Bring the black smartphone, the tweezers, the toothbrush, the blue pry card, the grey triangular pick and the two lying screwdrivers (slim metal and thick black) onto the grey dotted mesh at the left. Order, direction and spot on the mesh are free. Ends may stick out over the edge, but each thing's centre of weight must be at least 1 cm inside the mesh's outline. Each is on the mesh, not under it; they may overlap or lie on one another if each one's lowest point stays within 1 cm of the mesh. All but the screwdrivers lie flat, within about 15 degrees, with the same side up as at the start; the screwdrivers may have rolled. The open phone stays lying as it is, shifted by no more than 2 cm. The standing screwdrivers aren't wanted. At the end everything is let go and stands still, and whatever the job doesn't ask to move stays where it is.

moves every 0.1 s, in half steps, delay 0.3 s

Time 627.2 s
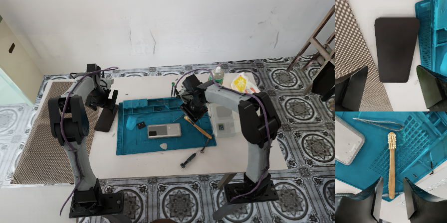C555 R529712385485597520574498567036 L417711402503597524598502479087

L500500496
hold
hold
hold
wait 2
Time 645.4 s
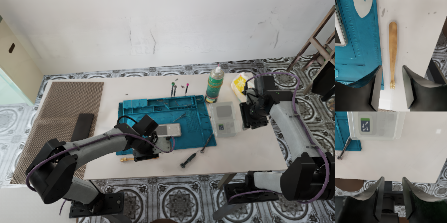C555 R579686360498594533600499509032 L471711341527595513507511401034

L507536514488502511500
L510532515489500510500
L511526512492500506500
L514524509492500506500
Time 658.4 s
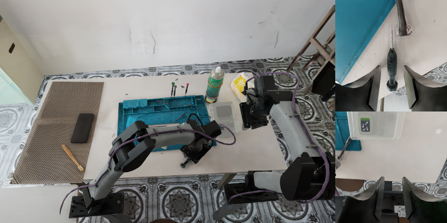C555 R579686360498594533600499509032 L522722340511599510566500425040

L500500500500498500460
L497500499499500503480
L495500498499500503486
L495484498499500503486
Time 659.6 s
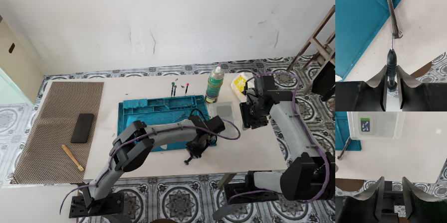C555 R579686360498594533600499509032 L524716341513599510569499428015

L316456548506422499490
L320470544511428499490
L326476543512434498490
L329476539515440499490
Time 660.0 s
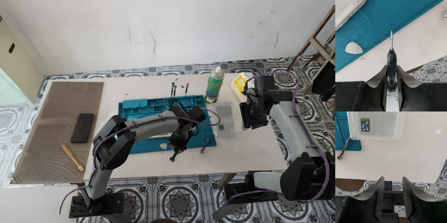C555 R579686360498594533600499509032 L500710347506599510590499456015

L328476537517444498490
L325478528516450501490
L323478520516454501490
L327480509515460503490
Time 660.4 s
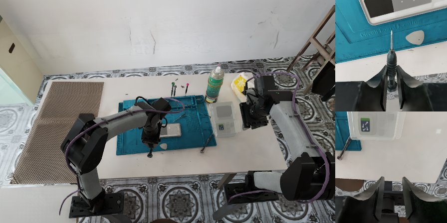C555 R579686360498594533600499509032 L472710354502599513600500490015

L328480499513466504490
L336482488512472505490
L342484478510476506490
L353486468508480507490
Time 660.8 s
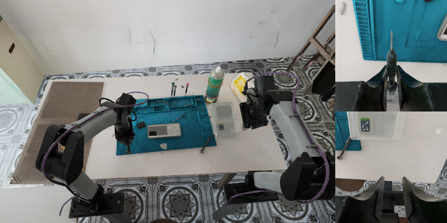C555 R579686360498594533600499509032 L444709357498598517598498521015

L361486462508482507490
L368484454510482506490
L371484447510480506490
L377482445513480507490
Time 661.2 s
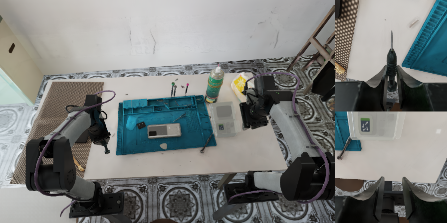C555 R579686360498594533600499509032 L418709355491598519591500541015

L381482445513478507490
L387486444515476508490
L391488442516474510490
L405506443514474511490
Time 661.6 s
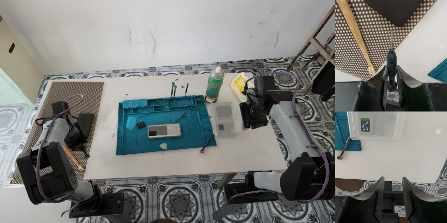C555 R579686360498594533600499509032 L396708348485597520581500559015

L415520449513476511490
L442536462505484504490
L458548472495488496490
L480548483493496490490
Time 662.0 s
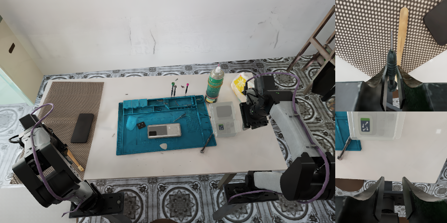C555 R579686360498594533600499509032 L378709339478595521566499575015

L492538488492502488490
L496518493495504494490
L497506495495504496490
L495498496496504497490
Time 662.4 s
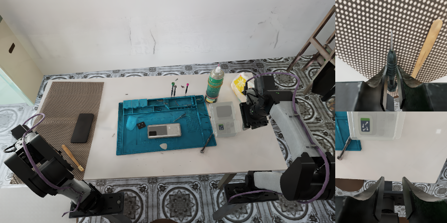C555 R579686360498594533600499509032 L374719335482597515560499580015

L496498493496504497490
L497500490495504498490
L500504487494504497490
L500502487495504498490
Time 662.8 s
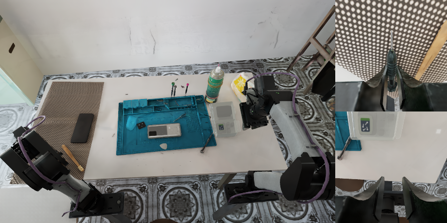C555 R579686360498594533600499509032 L374722335486598511560499580015

L501502488
L501502488
L501502488
L501502488
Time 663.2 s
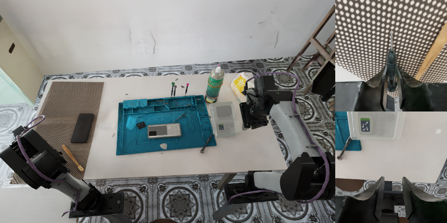C555 R579686360498594533600499509032 L374722335488599510560499580015

L501502488
L501502488
L501502488
L501486488497504499520
L501470488497504499520
L504444491497506499517
L511422494499506498500
L541416506500516500500
L572416517500524500500
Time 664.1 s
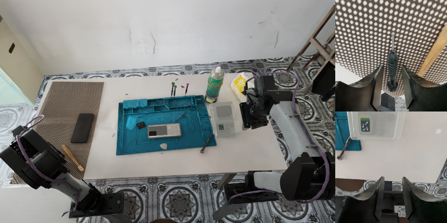C555 R579686360498594533600499509032 L373720335487599510560500580034

L610432533500532500500
L625446541500534500500
L630462538500530500500
L629472532501526502500
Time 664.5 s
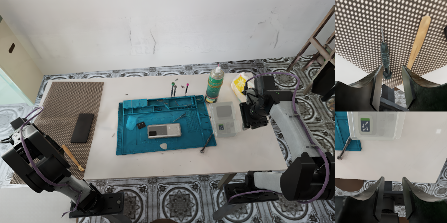C555 R579686360498594533600499509032 L379711341487598513569500573034

L629480523501520502500
L625486516499518503500
L623488506498516505500
L621490503498514505500
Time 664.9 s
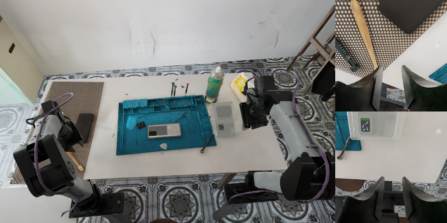C555 R579686360498594533600499509032 L401707353491598519583497555034

L622490500499512507500
L621490503501512506500
L624490505502514508500
L629486510504516507500
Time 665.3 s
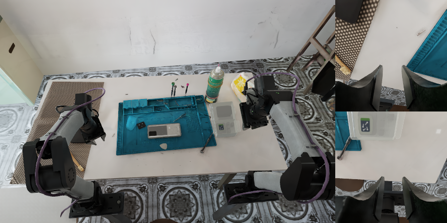C555 R579686360498594533600499509032 L424707358494598521591496541034

L636482510506518508500
L640480509508518507500
L640478501508520507500
L639478498508522507500
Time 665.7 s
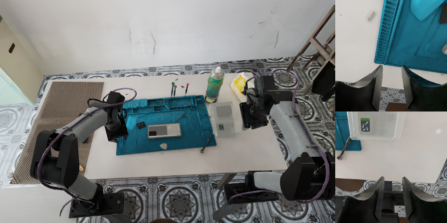C555 R579686360498594533600499509032 L449708360497597522596497526034

L637478494506524508500
L635478491506526508500
L633482487506530508500
L631482484507534510500
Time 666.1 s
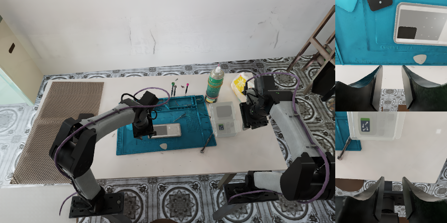C555 R579686360498594533600499509032 L478707362503596527599495509034

L629484483509538509500
L629486483509542509500
L615488483509544509500
L604490484510546511500
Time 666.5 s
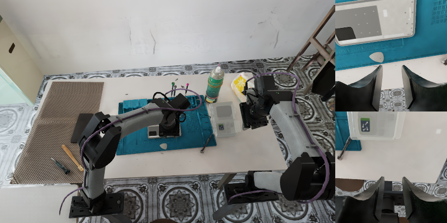C555 R579686360498594533600499509032 L506706361510595529599493489034

L582500484508544512500
L569508485508542512500
L549520486506538512500
L538526487506534511500
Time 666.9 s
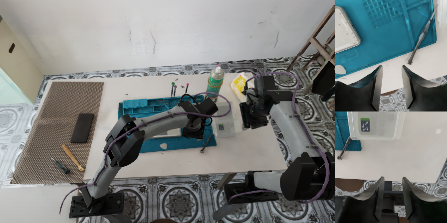C555 R579686360498594533600499509032 L530707359519593531594492468034

L521520489505528509500
L513512491504522507500
L505496493503516505500
L505486497504512503500
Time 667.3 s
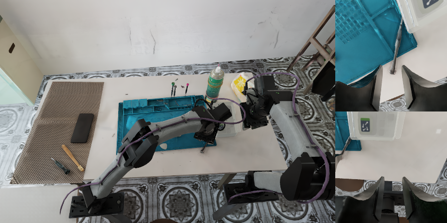C555 R579686360498594533600499509032 L539714357520593530589495454034

L500482496504510503500
L497484495502508504500
L495486494502508504500
L495486494502508504500
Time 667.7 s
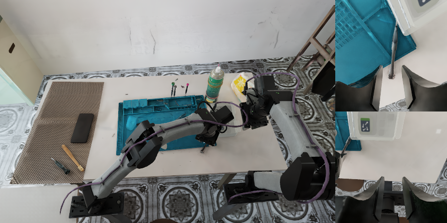C555 R579686360498594533600499509032 L541715357520593530587497451034

L492488493500506504500
L493488495
L495488498
L496490500
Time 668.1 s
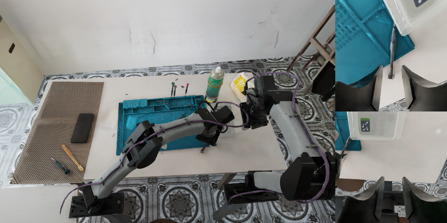C555 R579686360498594533600499509032 L541715357521593530586497449034

L497494499
L498494501
L501494502
L501494502
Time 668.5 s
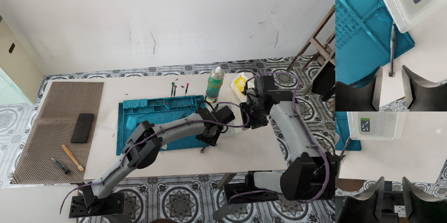C555 R579686360498594533600499509032 L541714357520594529585498448034

L501494502
L501494502
L501494502
L501494502
L501494502
L501494502
L501494502
L500494500
L501494502
L500496500
L500496500
L499500494502502499494
L498506488500504500494
L494518485499504503500
L497530486497504504500
L502534490497504504500
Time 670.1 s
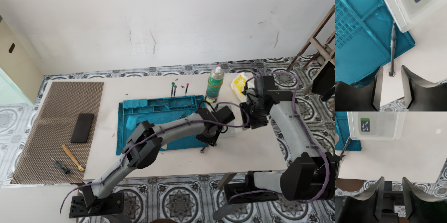C555 R579686360498594533600499509032 L540714356519594529585499448029

L502534495
L503538496
L503540496498504505500
L502542495498504505500
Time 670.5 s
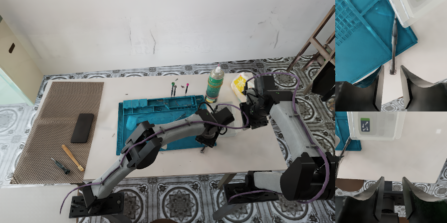C555 R579686360498594533600499509032 L539715355518594528585499447029

L502544495498504505500
L500544496498504505500
L502544495498504505500
L502544495498504505500
L500544496498504505500
L500544496498504505500
L500544496497504506500
L495542496497502506500
